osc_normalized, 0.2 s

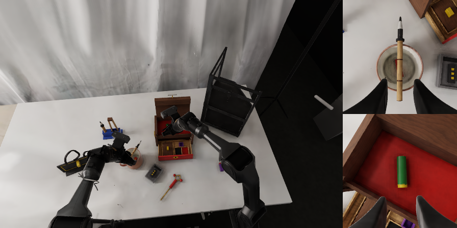R 423 -22 134, 39 22 -89, 48 -88 -1, 34. L 290 208 163, 39 -25 -89, -54 -84 1, 31. Camera -121 25 1057, 56 -4 -82, -9 -100 -1

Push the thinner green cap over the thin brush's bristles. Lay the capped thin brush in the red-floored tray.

[0.000, 0.000, 0.000, 0.000, 0.000, 0.000, 0.29, 0.000, 0.000, 0.000, 0.000, 0.000, 0.000, 0.38]
